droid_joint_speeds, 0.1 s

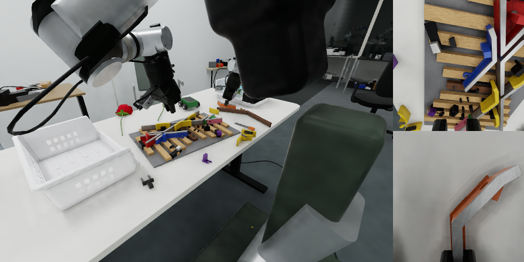R joints -46 -51 48 -36 -93 39 -127, 379 -442 27, 24 8 -97, 31 -95 -1, 9. L joints -38 52 -43 -125 52 81 -66, 240 117 190, 0 -25 -97, 100 1 0, 19. Camera -295 509 447, 62 -62 -48, -70 -71 0

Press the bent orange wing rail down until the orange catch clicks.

[0.15, -0.50, 0.13, -0.90, 0.24, 0.01, 0.73, 1.00, 0.00, 0.00, 0.00, 0.00, 0.00, 0.00, 0.00, 0.79]
